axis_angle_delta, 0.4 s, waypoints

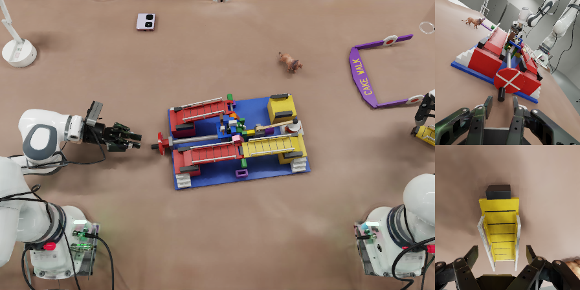R 298 -781 42, -25 -41 -88, 85 -53 1, 84. L 282 302 61, -8 -93 -35, -85 -12 52, 38. Camera -94 15 1027, 35 1 -94, 1 -100 -1

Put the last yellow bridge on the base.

right position: -0.2 -0.2 -1.1; rotation: 0.89 0.46 -0.03 0.4
left position: 0.0 0.0 0.0; rotation: -0.34 -0.08 0.94 0.3; gripper: 3.8
